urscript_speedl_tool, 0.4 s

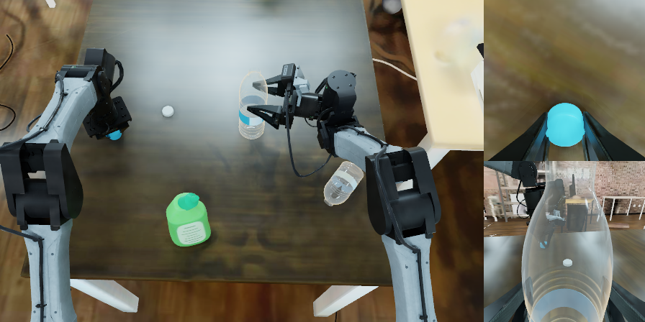R 36 744 539, -98 0 18, 18 -3 98, 61. L -313 866 524, -8 99 13, 88 0 48, 31. Camera 883, 1 89 45, 100 -1 0

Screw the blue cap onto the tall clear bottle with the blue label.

speedl(in_tool([0.000, 0.000, 0.000, 0.00, 0.00, 0.00]), a=5) # right
rq_move(111) # right
speedl(in_tool([-0.041, -0.022, -0.005, 0.00, -0.39, -0.01]), a=5) # left
rq_move(188) # left
